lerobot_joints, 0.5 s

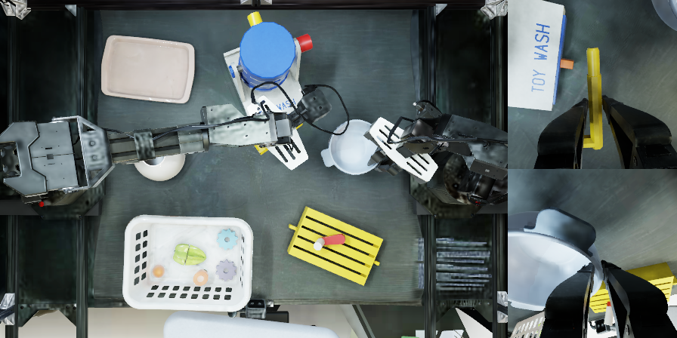R joints -25 -27 54 17 58 99, 29 -259 98, -19 17 -97, -66 -75 0, 5. L joints 10 29 -15 1 63 -27, 88 -50 98, 5 -22 -97, -82 -57 8, 13. Camera 8 16 870, 1 -1 -100, 0 -100 1
{"right_j1.pos": -25.4, "right_j2.pos": -26.6, "right_j3.pos": 54.2, "right_j4.pos": 17.0, "right_j5.pos": 58.2, "right_j6.pos": 98.8, "right_grip.pos": 8, "left_j1.pos": 9.7, "left_j2.pos": 29.2, "left_j3.pos": -14.8, "left_j4.pos": 0.9, "left_j5.pos": 62.6, "left_j6.pos": -26.9, "left_grip.pos": 22}

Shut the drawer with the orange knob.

{"right_j1.pos": -22.6, "right_j2.pos": -0.5, "right_j3.pos": 33.9, "right_j4.pos": 16.5, "right_j5.pos": 60.9, "right_j6.pos": 64.7, "right_grip.pos": 0, "left_j1.pos": 15.6, "left_j2.pos": 0.1, "left_j3.pos": 17.5, "left_j4.pos": -2.4, "left_j5.pos": 49.2, "left_j6.pos": -59.9, "left_grip.pos": 0}
